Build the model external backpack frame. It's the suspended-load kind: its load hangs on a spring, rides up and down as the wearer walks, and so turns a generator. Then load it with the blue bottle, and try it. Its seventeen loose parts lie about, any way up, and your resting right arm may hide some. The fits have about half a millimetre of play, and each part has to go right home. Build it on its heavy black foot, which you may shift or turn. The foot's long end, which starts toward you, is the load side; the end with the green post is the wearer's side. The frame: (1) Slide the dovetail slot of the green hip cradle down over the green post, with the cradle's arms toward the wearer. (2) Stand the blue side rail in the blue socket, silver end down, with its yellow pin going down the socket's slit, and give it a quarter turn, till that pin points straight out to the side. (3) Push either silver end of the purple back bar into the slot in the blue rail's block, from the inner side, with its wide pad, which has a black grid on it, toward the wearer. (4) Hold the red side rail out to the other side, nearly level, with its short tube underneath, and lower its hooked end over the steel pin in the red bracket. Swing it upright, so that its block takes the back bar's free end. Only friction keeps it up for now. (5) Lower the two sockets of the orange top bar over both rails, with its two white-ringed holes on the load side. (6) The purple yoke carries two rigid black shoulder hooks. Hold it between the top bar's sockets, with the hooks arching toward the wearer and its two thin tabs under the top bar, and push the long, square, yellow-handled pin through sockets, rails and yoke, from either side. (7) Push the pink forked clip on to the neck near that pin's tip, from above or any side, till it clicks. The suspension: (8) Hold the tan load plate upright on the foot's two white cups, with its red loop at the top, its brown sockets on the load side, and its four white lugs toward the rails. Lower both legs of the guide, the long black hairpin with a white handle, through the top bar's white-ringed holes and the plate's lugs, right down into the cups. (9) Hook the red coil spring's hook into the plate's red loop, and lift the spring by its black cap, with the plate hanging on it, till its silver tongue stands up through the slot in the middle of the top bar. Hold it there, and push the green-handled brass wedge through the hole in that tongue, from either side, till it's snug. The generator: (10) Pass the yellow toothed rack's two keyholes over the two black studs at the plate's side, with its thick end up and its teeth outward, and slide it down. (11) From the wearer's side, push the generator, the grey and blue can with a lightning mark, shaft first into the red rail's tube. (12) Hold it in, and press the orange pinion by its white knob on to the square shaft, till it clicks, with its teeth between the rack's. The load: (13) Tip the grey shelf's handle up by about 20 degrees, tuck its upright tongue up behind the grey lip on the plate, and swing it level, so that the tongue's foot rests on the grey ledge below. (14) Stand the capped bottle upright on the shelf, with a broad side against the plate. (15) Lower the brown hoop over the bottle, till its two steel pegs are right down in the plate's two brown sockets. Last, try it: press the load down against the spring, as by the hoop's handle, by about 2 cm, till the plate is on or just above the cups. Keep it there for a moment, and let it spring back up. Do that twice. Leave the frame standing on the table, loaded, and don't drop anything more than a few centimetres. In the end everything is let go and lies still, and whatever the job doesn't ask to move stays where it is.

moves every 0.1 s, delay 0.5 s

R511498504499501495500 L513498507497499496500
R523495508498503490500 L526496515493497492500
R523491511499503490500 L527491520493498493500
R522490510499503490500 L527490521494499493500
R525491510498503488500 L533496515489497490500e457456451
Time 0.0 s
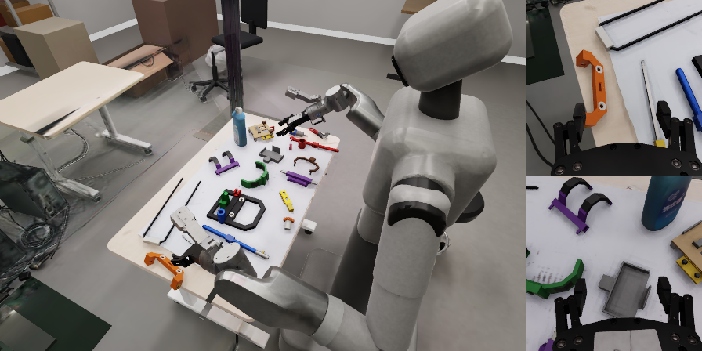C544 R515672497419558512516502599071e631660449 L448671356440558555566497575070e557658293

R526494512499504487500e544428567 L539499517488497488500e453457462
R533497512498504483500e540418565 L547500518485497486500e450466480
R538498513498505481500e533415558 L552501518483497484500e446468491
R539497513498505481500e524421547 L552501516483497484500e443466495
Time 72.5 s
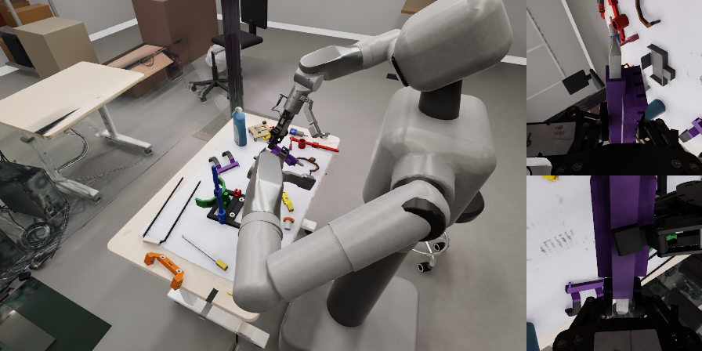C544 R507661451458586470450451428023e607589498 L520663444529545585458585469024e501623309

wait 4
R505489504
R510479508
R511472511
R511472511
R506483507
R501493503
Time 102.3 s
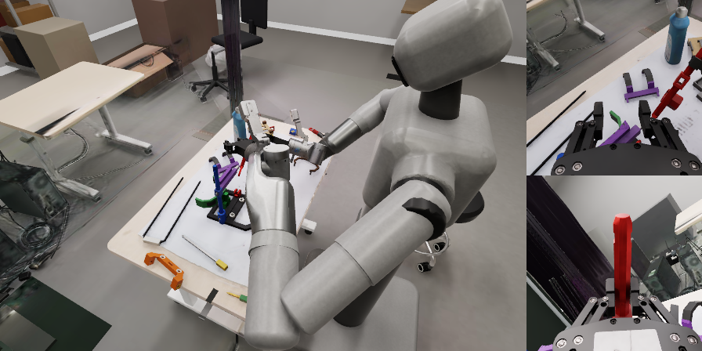C544 R488659471405473518497561580014e612636485 L477634424454536581588508547035e507623293

R498531499482505495490 L500518498505497482500
R497529496483505496490 L500518498505497482500
R498517497491503498490e502512486 L500518498505498482500
R499505497e504508491 L499518498506498482500
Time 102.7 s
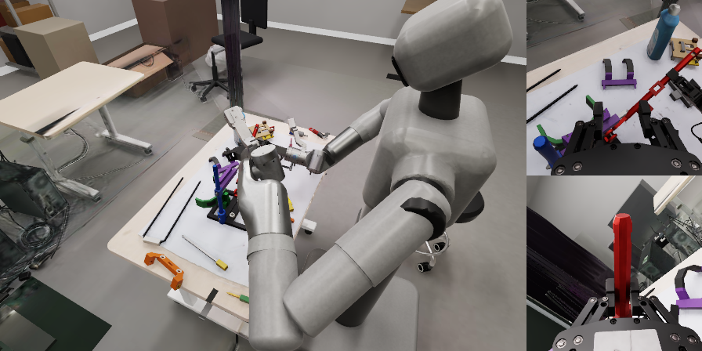C544 R487669471405485529507579561014e613643479 L478639424461543581585482550035e509625292

L499520497506497483500
L499522496506497483500
L500522496507497483500
L499523496507497483500
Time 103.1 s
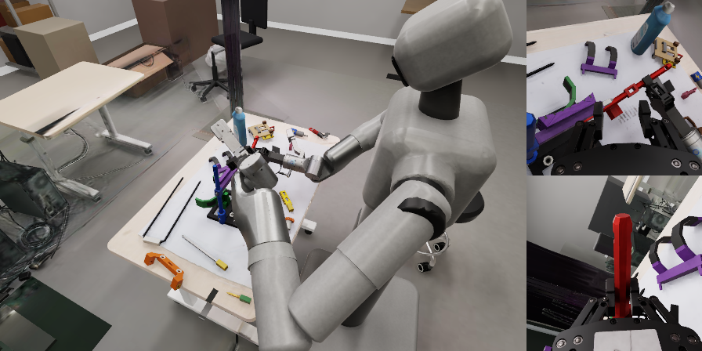C544 R486681470407500538516590540014e613649473 L479646424471546584575457550035e512629291

L501525496508497483500
L500525496508497483500
Re504503495 L502526496508497483500
Re505504495 L502525497509497484500e516516500
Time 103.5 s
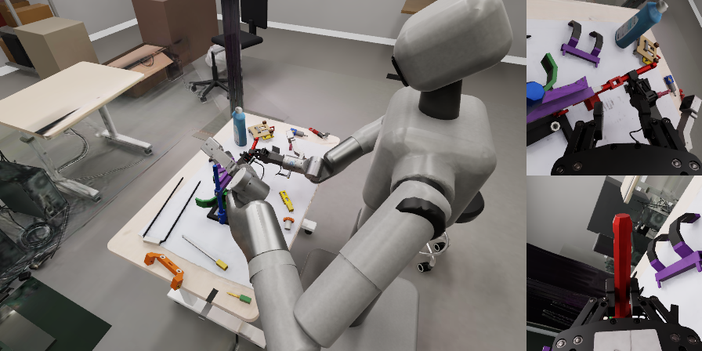C544 R486682470408500538517590539014e614651471 L480653424480543588560435546035e515632290

R501501501 L503528496509496484500e517518502
L504530496509496483500
L503528496509497485500
L502524497508497488500
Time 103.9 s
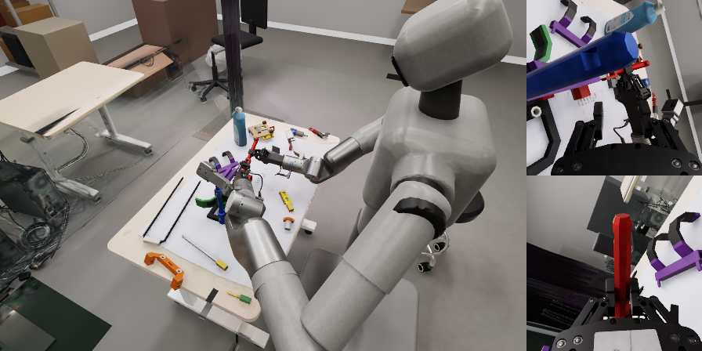C544 R486682470407500538516590540014e614651471 L481662423486536592541417538035e520636288

L502521497506498490500
L502513498503499494500
L502511498502499495500
L502509499503499495500
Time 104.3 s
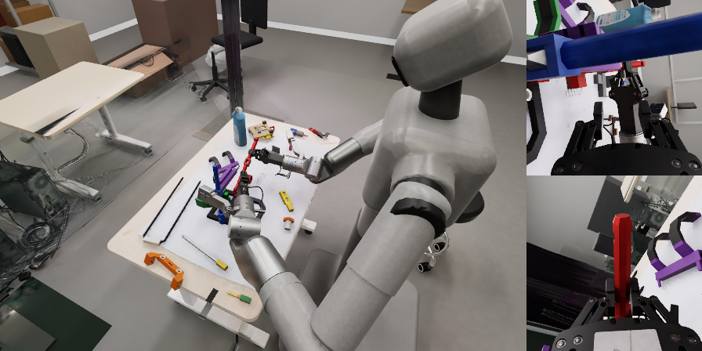C544 R486682470407500538516590540014e615652470 L482671422489524596519405526035e526642289

Re504503496 L502511499503499495500
Re504503495 L502509499503499495500
L502509499502500496500
L502509499502500496500
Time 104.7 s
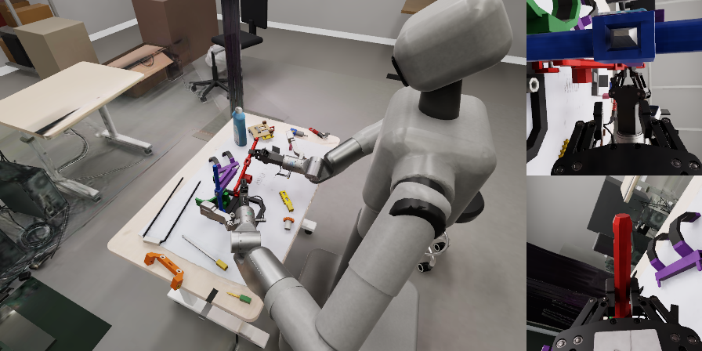C544 R486682470408500538516590540014e615652470 L483677421489518598508402519035e529645290

L502509499503499496500
L502507499502499497500
L502505499
hold
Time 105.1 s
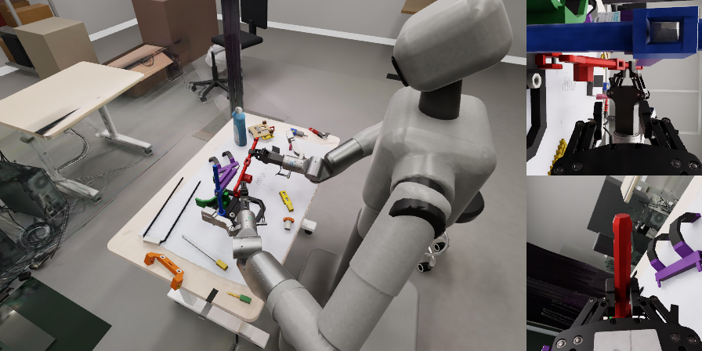C544 R486682470408500538517590540014e616653469 L483680421488514598501401514035e530647291

hold
hold
R501503501
R502505502499501499490
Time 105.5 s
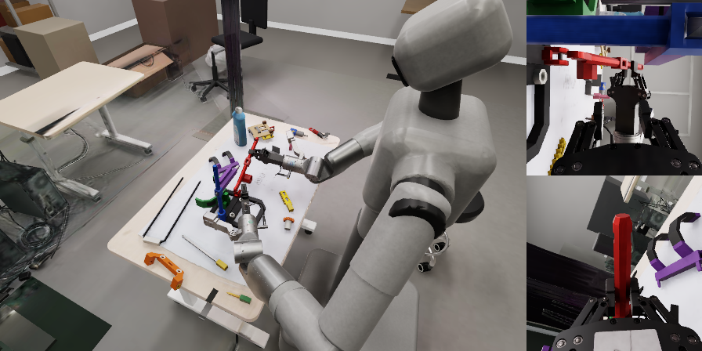C544 R486682470408500538517590540014e616653469 L484683421488512599497401512035e531648292

R502505503
R501502502
hold
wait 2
R501502501
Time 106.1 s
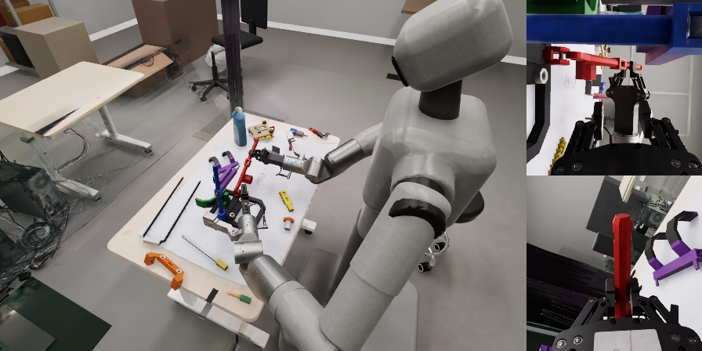C544 R486683470408501538517591539014e616653468 L484683421488512599497401511035e531648292

R501503502
R501504502
R501504502
R501504502
R501504502
R500503501
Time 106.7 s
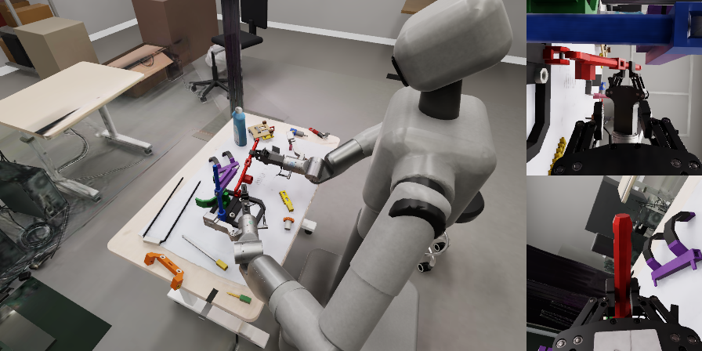C544 R487683471408501539518591539014e617653468 L484683421488512599497401511035e531648292

hold
hold
hold
hold
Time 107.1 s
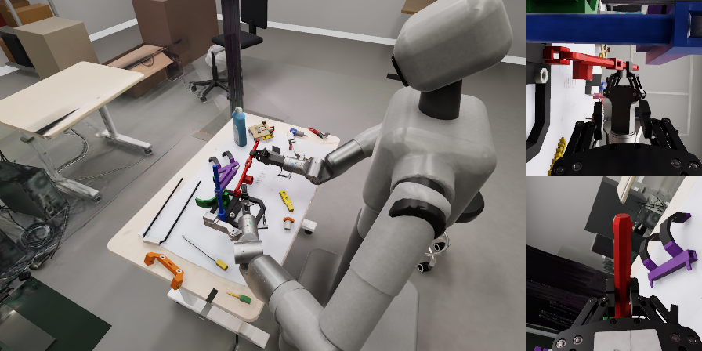C544 R487685471408501539518591539014e617653468 L484683421488512599497401511035e531648292

R500503501
R501505502
R501504502
R501504502
R501505502
R501506502
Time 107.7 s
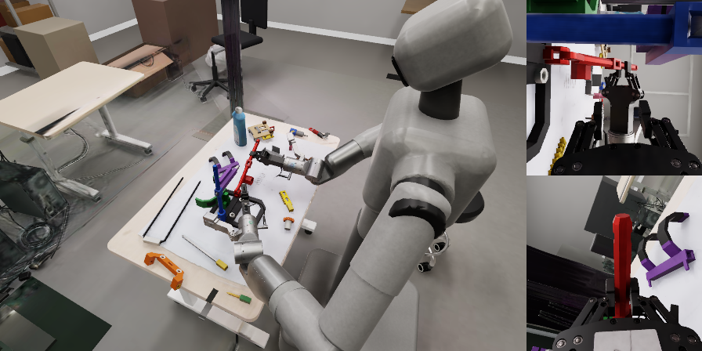C544 R487685472408501539518591539014e617653468 L484683421488512599497401511035e531648292

R502506502
R501503501
hold
hold
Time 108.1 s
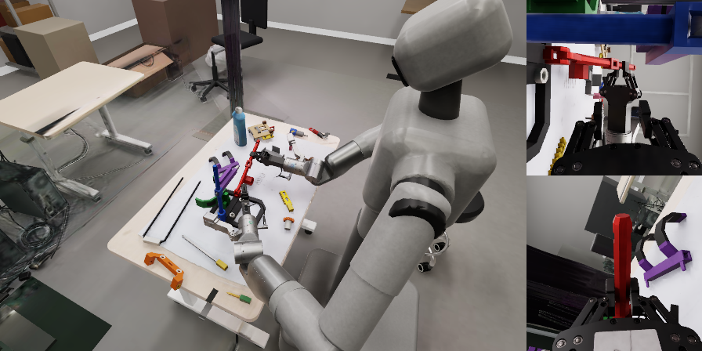C544 R487687472408501539517591539014e617654467 L484683421488512599497401511035e531648292

hold
R499493496506500498490
R497486492511500495490
R496483490513499494490
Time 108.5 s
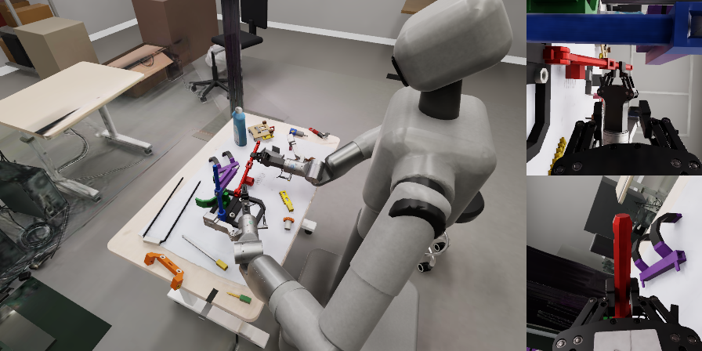C544 R488688473408501539517591539014e617654467 L484683421488512599497401511035e531648292

R495483489513499494490
R495484488513499495490e495496505
R495484487513499495490e496499502
R495486486512500494490
R495486485512500494490
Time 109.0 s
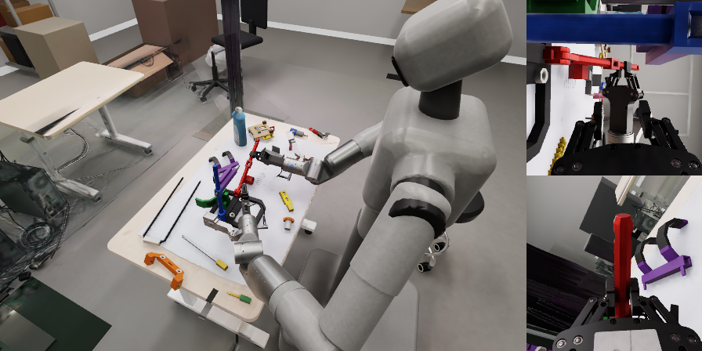C544 R487684471408501539521585548014e615653469 L484683421488512599497401511035e531648292

R494487484513499494490
R494487483513499494490
R493489483512500494490
R493490483512500494490
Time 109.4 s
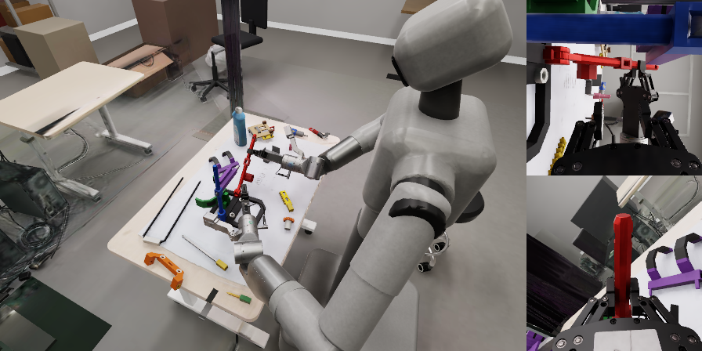C544 R485677467408500539527572564014e612650472 L484683421488512599497401511035e531648292

R494491483512499495490
R495493485510499496490e495504494
R496496488507500496490e496505494
R498499493503500498490
